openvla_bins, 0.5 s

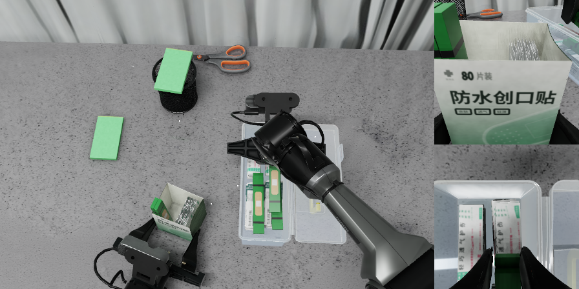R 109 13 876, 9 8 99, 100 0 -9, 20. L -77 156 849, 38 -72 59, 92 34 -18, 76. Camera 859, -2 -45 -89

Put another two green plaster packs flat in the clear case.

128 151 118 128 128 129 43 128 128 128 128 128 128 189
